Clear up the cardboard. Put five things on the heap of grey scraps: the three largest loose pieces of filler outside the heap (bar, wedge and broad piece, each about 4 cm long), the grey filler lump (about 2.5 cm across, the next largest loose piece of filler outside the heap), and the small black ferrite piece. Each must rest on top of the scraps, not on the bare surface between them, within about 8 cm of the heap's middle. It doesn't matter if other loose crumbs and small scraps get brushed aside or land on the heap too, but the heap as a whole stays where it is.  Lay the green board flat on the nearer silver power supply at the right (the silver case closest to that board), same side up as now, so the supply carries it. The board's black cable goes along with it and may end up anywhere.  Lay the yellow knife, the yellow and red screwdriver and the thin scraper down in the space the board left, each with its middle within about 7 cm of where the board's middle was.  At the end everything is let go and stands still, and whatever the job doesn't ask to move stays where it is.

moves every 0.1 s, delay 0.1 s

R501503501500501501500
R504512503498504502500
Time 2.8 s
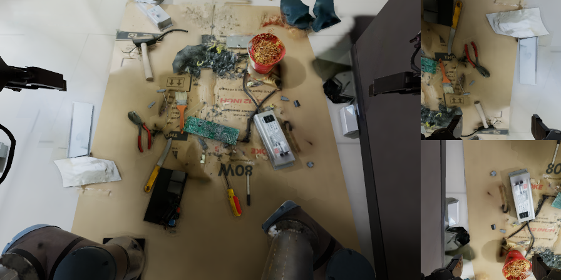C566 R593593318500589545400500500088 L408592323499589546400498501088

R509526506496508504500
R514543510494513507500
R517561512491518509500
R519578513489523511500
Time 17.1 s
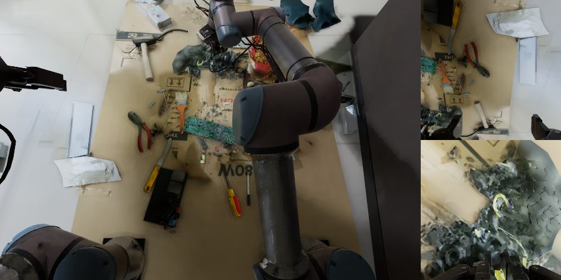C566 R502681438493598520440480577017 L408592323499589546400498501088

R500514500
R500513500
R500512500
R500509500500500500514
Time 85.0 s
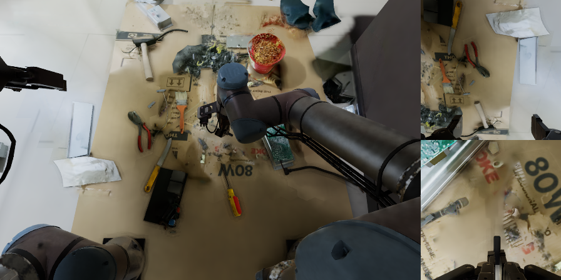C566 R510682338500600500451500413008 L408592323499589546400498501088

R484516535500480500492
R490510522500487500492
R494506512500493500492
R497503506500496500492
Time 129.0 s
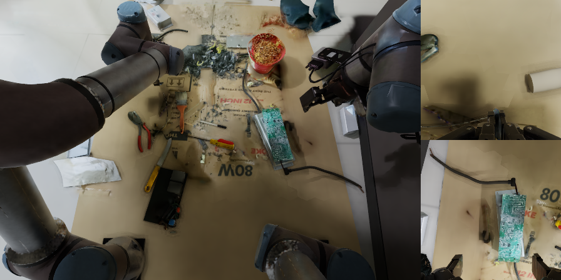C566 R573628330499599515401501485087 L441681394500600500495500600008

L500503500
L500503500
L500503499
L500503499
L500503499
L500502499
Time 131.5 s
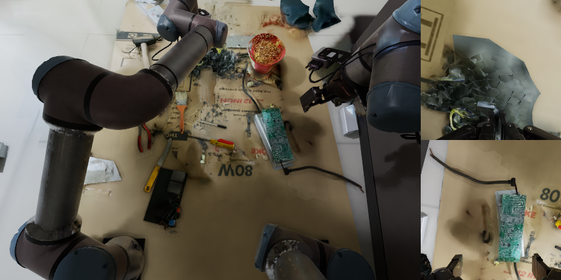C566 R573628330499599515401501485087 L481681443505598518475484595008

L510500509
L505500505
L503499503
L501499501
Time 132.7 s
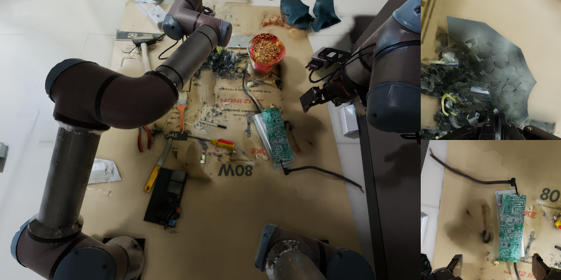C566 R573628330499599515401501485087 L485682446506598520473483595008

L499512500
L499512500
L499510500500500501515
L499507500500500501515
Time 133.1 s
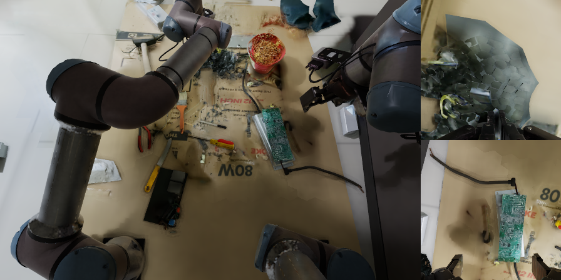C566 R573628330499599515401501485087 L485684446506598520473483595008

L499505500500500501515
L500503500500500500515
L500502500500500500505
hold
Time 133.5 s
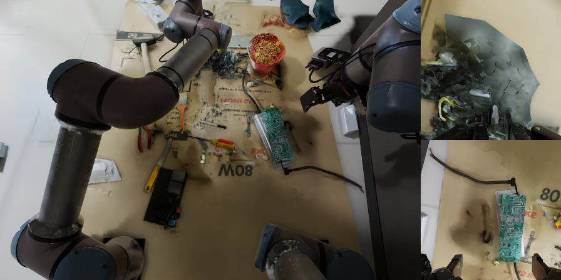C566 R573628330499599515401501485087 L485685446506598520473482595023

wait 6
L500492500
L500485500
L500472500500500500540
L500460500501500500540
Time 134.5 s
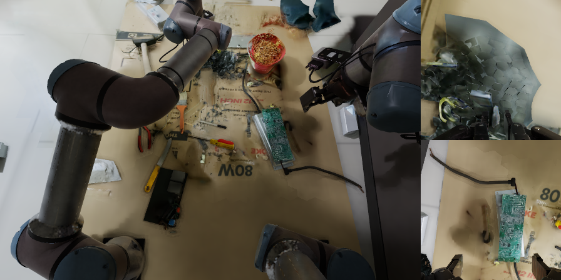C566 R573628330499599515401501485087 L485685446506598519473483595022

L500462501501500500540
L500471501501500500540
L500481501501500500530
L500487501501500500515
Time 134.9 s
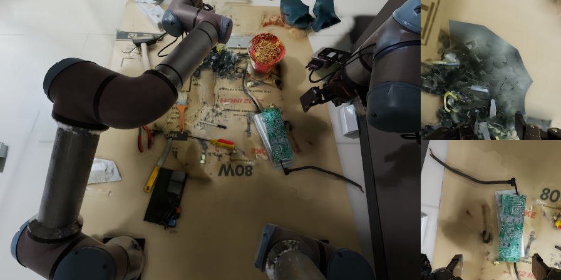C566 R573628330499599515401501485087 L485678446506598519473483595057

L500491501
L500492501
L500494501
L500496500
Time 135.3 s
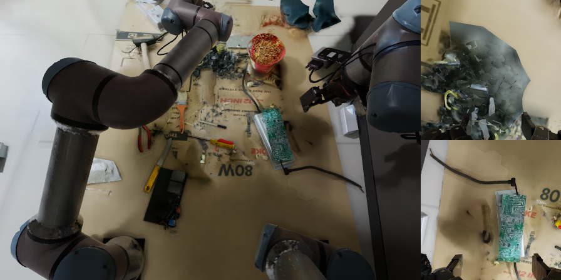C566 R573628330499599515401501485087 L485676446506598520473482595066

L500498500
hold
hold
L500502500
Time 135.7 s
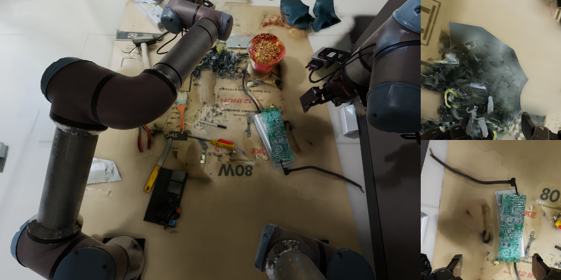C566 R573628330499599515401501485087 L485675446506598520473482595066

L500502500
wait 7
L500501498
L501499494499499500500
L503496486499497499500
L504493477498494499500
L506486466498491498500
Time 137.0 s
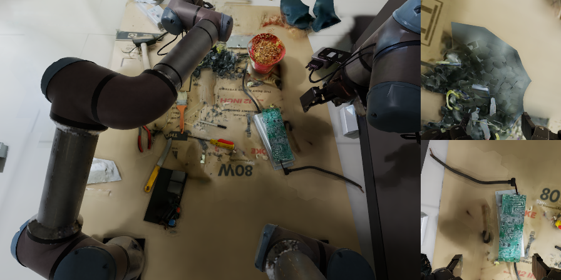C566 R573628330499599515401501485087 L485676444505598519472483594066

L506484455497488498500
L506483444496486497500
L504483433496484497500
L502483422495482497500
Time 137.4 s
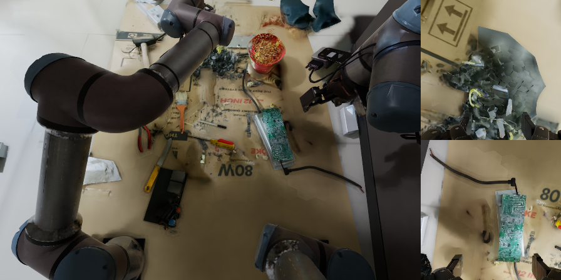C566 R573628330499599515401501485087 L486673435505598517463486592066

L498484411495480497500
L494486401495479497500
L489490392495478498500
L483494384494477498500
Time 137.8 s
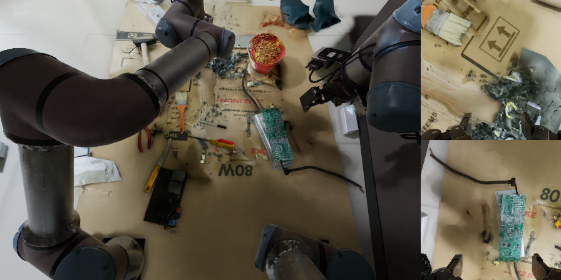C566 R573628330499599515401501485087 L486670415505599514449491585066

L477498377494476498500
L471503372494476498500
L476503401496481499500
L472507400496481499500
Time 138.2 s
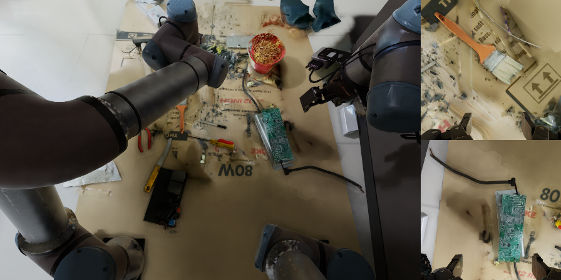C566 R573628330499599515401501485087 L481670386504599509433496574066

L468511398496481500500
L462516389495480500500
L456520383495479500500
L453524382495479500500
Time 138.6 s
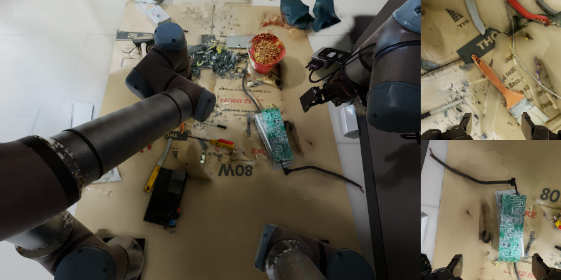C566 R573628330499599515401501485087 L473672362503600506422498562066

L451526387496479501500
L451528394496480501500
L453528404497482501500
L457527415497484501500
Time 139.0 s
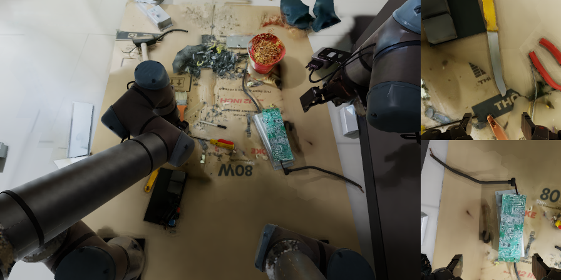C566 R573628330499599515401501485087 L461678335501600503412500548066

L462524428498487501500
L469520443498490501500
L477515459499493501500
L485509474499495500500
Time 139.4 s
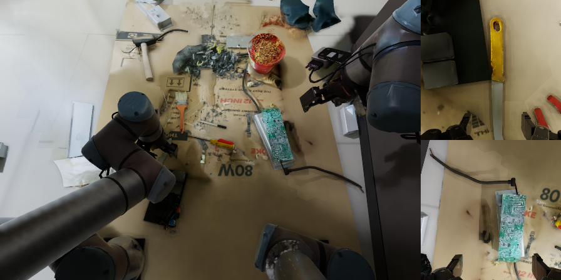C566 R573628330499599515401501485087 L451684317500600501407500538066

L492505485
L496502492
L498501496
L499500498
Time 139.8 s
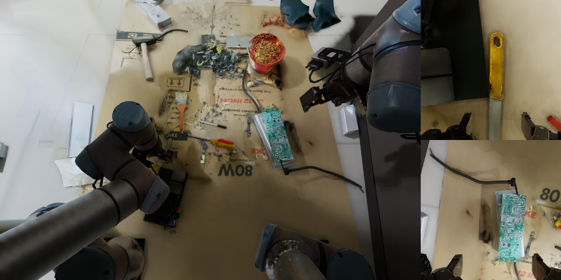C566 R573628330499599515401501485087 L449686312500600500406500535066

hold
hold
hold
hold
hold
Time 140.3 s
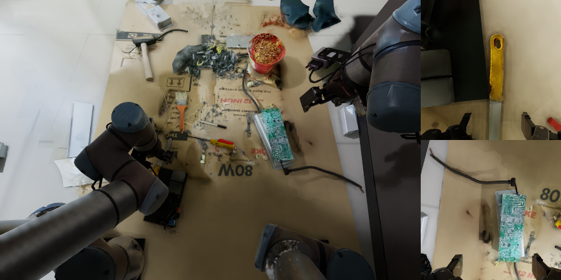C566 R573628330499599515401501485087 L449686312500600500406500534066

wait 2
L500505501500500500482
L501509502500500500482
L501513502500500500472
L500516501500500501472
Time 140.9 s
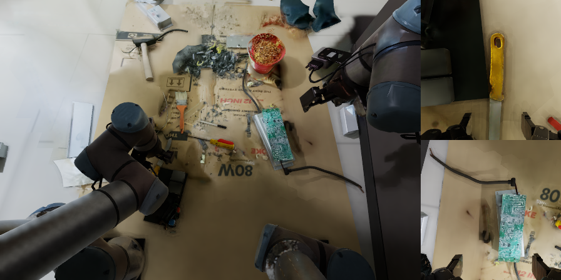C566 R573628330499599515401501485087 L449687312500600500406500534059

L500514501500500501485
L500513500500500501490
L500511500
L500509500
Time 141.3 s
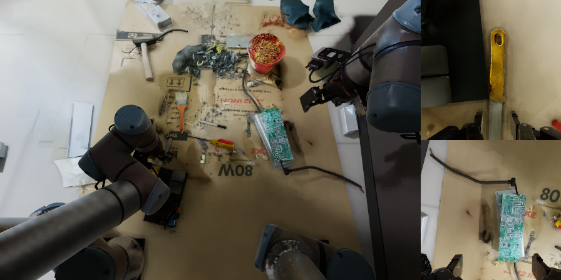C566 R573628330499599515401501485087 L449690312500600500406500534038

L500508500
L499508500
L499507499
L499507499
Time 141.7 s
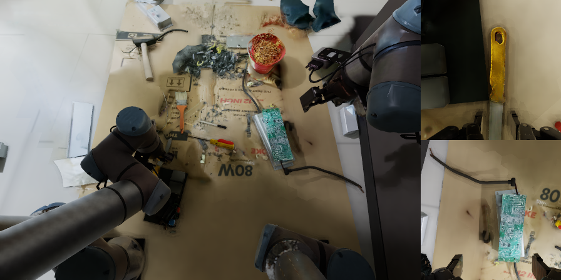C566 R573628330499599515401501485087 L449692312500600500406500534038

L499506499
L500505500
L500504500500501500463
L500503500500501500463
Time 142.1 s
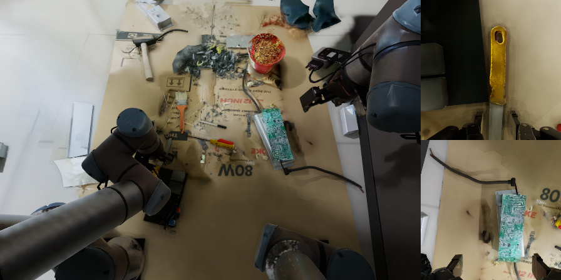C566 R573628330499599515401501485087 L449693312500600500406500534038

L500502500500501500463
hold
L500501499499500500477
L500501499499500500483
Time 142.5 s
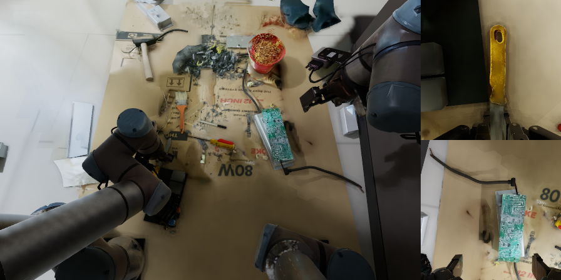C566 R573628330499599515401501485087 L449693312500600501406500535018

L499501499499500500483
L499500499499500500483
hold
hold
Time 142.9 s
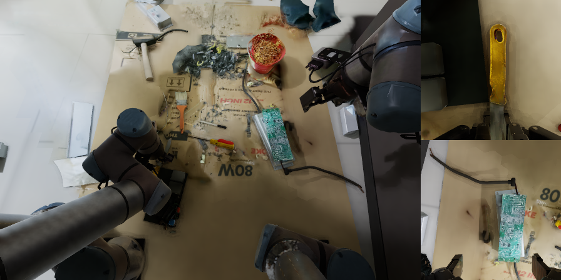C566 R573628330499599515401501485087 L449694312500600500406500535018

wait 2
L500493500
L500485500
L501474500
L503464502
L508458505
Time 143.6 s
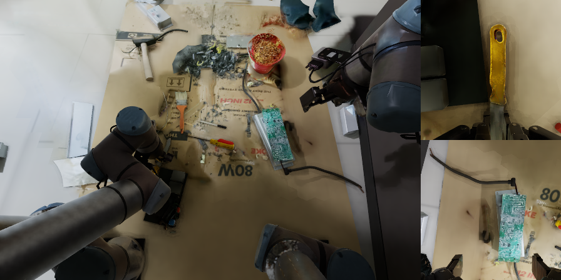C566 R573628330499599515401501485087 L448691312500600499406500535018

L513454509
L512464508
L510474506
L506484504
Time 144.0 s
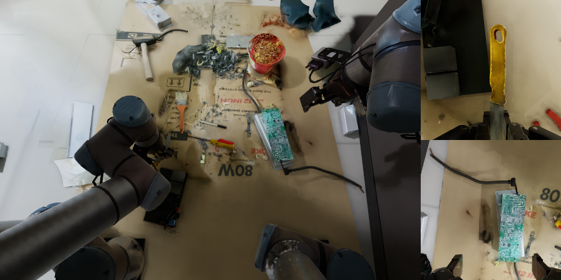C566 R573628330499599515401501485087 L451682314500600499406500535018

L504491502
L502495501
L501496501
L501497500
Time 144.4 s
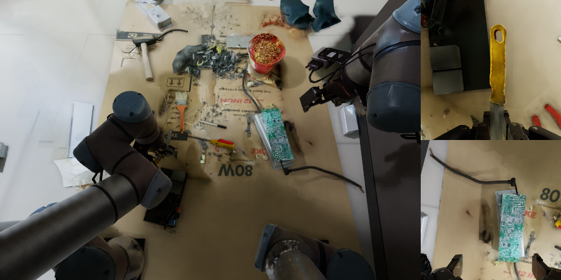C566 R573628330499599515401501485087 L452679314500600499406500535018

hold
hold
hold
hold
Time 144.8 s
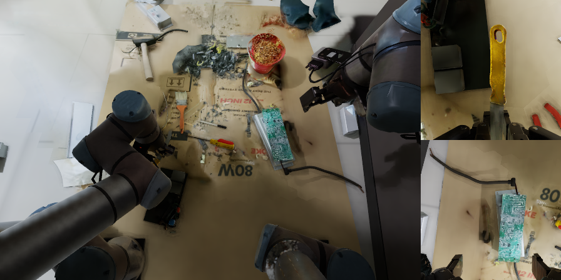C566 R573628330499599515401501485087 L452678314500600500406500535018

hold
L500501501500499500490
L502501502500497500490
L505501505500493500490
L509500508500489500490
L514500512500485500490
L518499515500480500490
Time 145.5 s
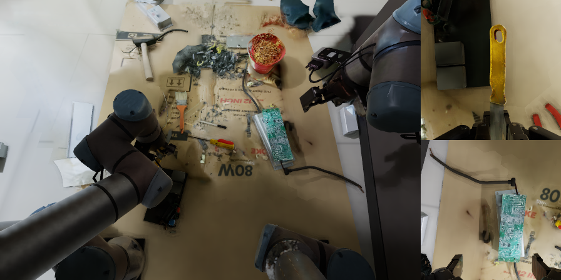C566 R573628330499599515401501485087 L453678315500600500405500530018

L522500518500476500490
L526500520500472500490
L530500522500469500490
L533501524500466501490
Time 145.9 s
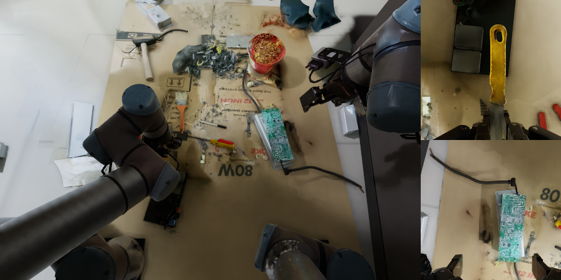C566 R573628330499599515401501485087 L458678319500600500401500511018

L535502526500464501490
L537503527500461500490
L539505527500460500490
L540506527501459500490
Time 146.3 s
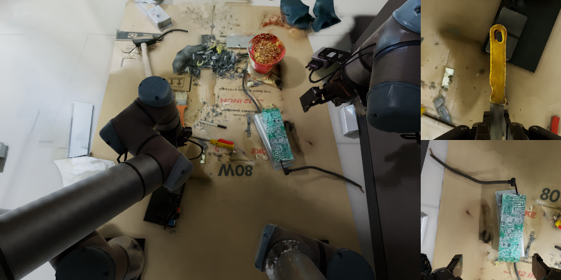C566 R573628330499599515401501485087 L466678325500600500402500482018

L541507527500458500490
L542508526500458500490
L542509526500458500490
L541510525500459500490
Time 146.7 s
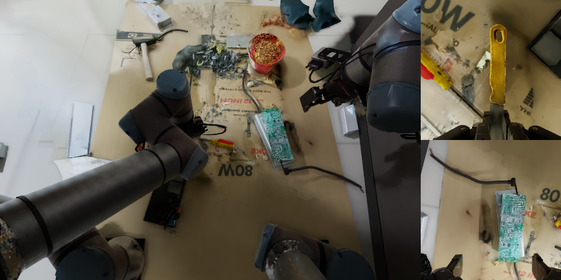C566 R573628330499599515401501485087 L476680331500600500414500449018

L540511523500460500490
L539512522500462500490
L537512520500464500490
L534512518500467500490
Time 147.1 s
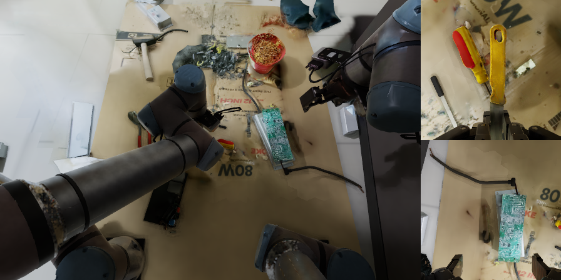C566 R573628330499599515401501485087 L486682337500600500436500423018

L531512516500470500490
L527511514499474500490
L523510511499478500490
L518508509499482500490
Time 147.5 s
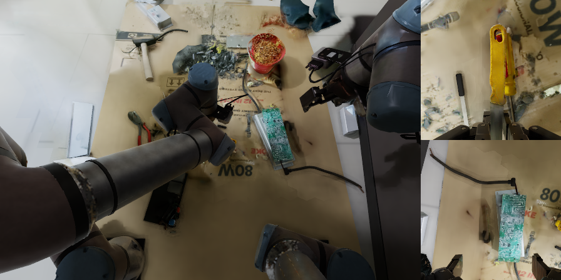C566 R573628330499599515401501485087 L493685340500600500458500409018

L513506506500487500490
L509504504500492500490
L505503502500495500490
L503502502
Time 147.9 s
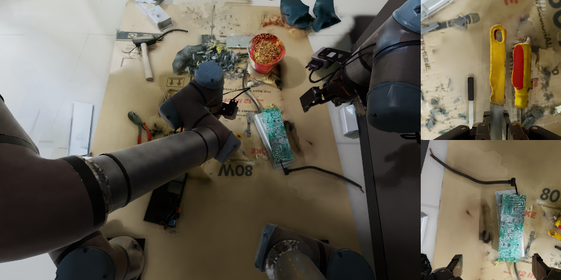C566 R573628330499599515401501485087 L497686342500600500469500405018

L501502501
hold
hold
L500504500
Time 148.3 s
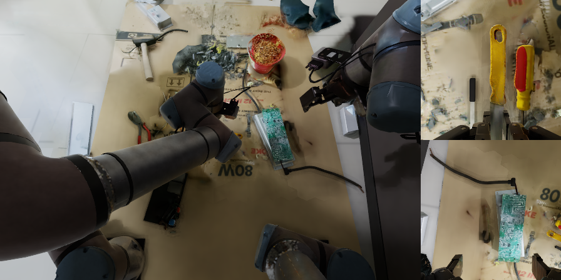C566 R573628330499599515401501485087 L497686342500600500471500404018

L500507500
L500510500
L500513500
L499514499
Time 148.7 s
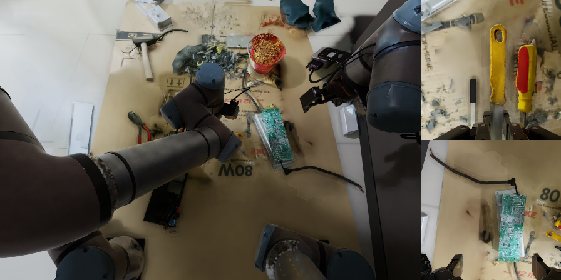C566 R573628330499599515401501485087 L498687342500600500471500404018

L499515499
L499513499
L499511499
L499508499
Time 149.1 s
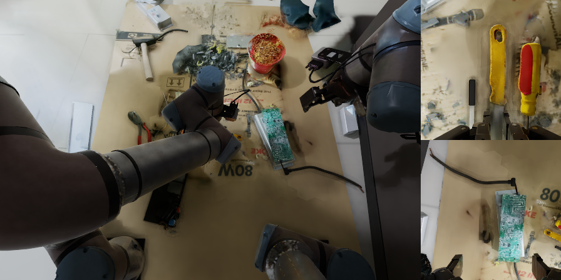C566 R573628330499599515401501485087 L498691343500600500471500404018

L499506499
L499504499500501501514
L499502499500501501510
L498501499500501501510
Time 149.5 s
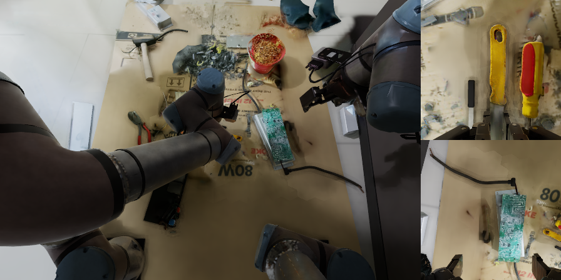C566 R573628330499599515401501485087 L498692343500600500471500404018

L498501499500500500510
L498501499
hold
hold
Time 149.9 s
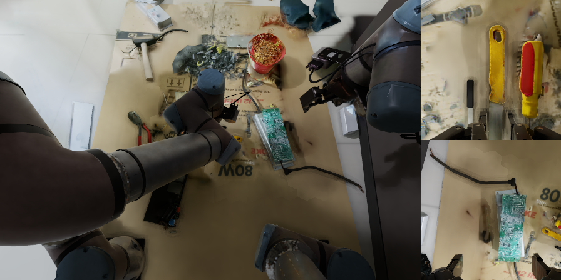C566 R573628330499599515401501485087 L498693342500600500470500404028

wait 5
L500493500
L499486500
L492475499500500500510
L485465498500500500510
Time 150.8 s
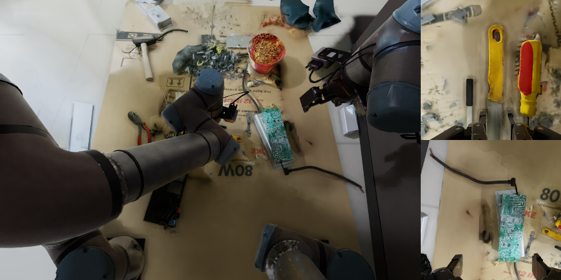C566 R573628330499599515401501485087 L497692342500600500471500404028

L470453496501508501530
L457444494502517502530
L445440492503524503540
L436439490503529503540
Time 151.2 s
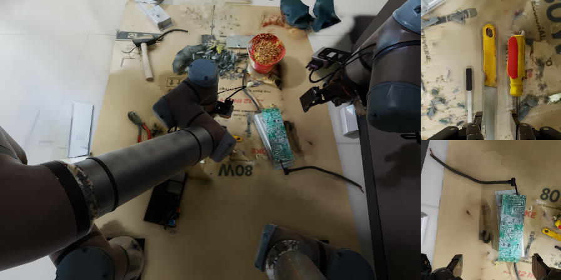C566 R573628330499599515401501485087 L491681342500600501466501406044

L431440489503531503537
L445455491502524503530
L443456491503525503517
L441456491503525503510
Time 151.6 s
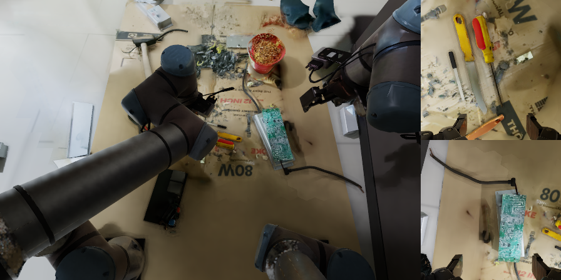C566 R573628330499599515401501485087 L476667340498600503445502417082

L434453490503528503500
L429450489503530503500
L425448489504532503500
L442460491503525503500
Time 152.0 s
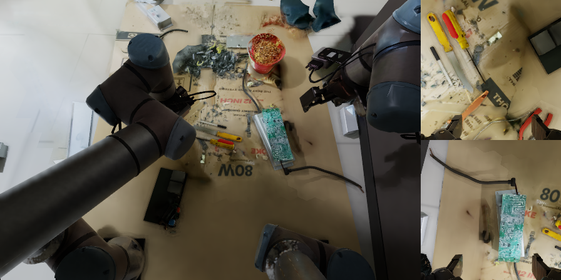C566 R573628330499599515401501485087 L462656338498600507428503431088

L441460491503525503500
L439459490503526503500
L434454489503528503500
L429450489503531503500
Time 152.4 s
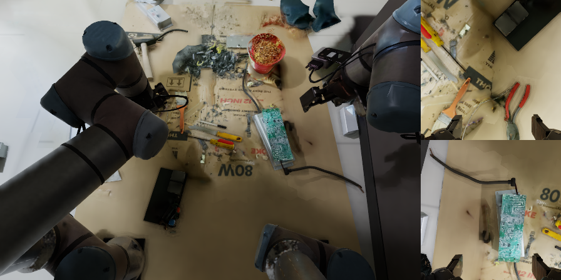C566 R573628330499599515401501485087 L447646336497599510414503449088

L434451490504532503500
L440454491504533503500
L453463493504533503500
L465470494504533503500
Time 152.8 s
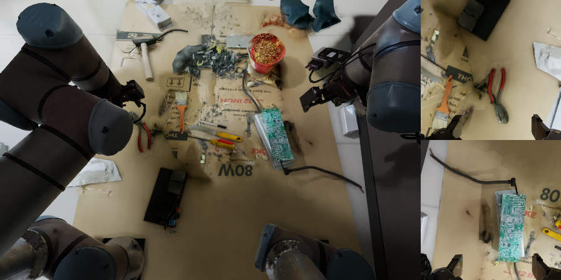C566 R573628330499599515401501485087 L431634334498599514404502473088

L477480496503525503500
L486488498502517502500
L493493499501510501500
L497497500500505501500
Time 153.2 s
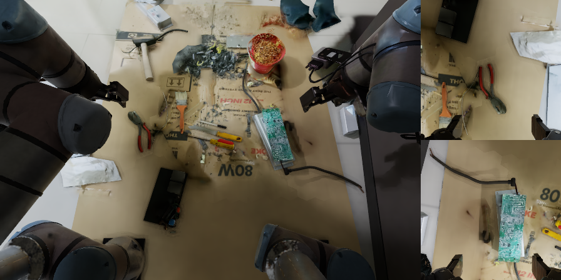C566 R573628330499599515401501485087 L424628333500599517400501495088

L499498500
hold
hold
hold
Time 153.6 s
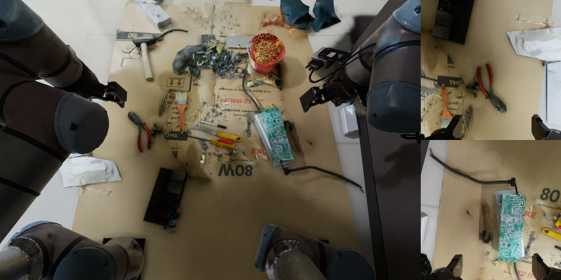C566 R573628330499599515401501485087 L423628333500599517400500498088

hold
hold
hold
hold
